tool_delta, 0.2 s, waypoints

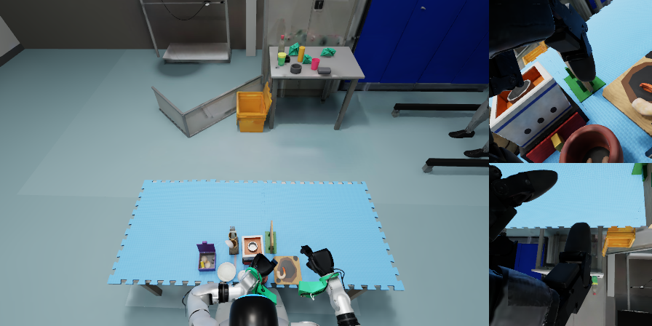R 219 994 323, -26 85 45, -43 -52 74, 40, tips -4 58 135, -5 106 134, -43 38 56. L 46 1084 290, -12 97 20, -85 0 -52, 88, tips 4 -34 135, 0 -134 137, -38 -38 67. Camera 1182, -2 77 64, 100 3 0

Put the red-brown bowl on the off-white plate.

R500500500500500500504t500501500i500499500 L514507534500495506506t500500500i500500500
